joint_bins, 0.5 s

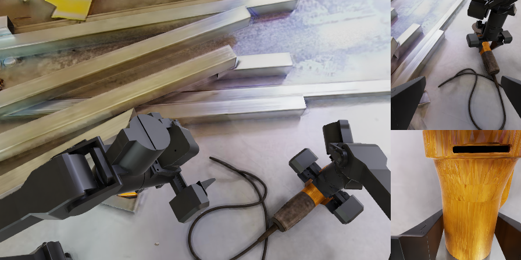R joints -46 89 51 -52 -1 52, 244 -283 33, 0 2 -100, -74 -68 -1, 47. L joints 1 70 75 -43 1 0, 203 16 292, 43 -65 -63, -83 -56 1, 86. Camera -12 10 865, 43 2 -90, 10 -99 2

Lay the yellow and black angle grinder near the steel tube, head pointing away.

134 119 146 99 130 126 11 128 128 128 128 128 128 255
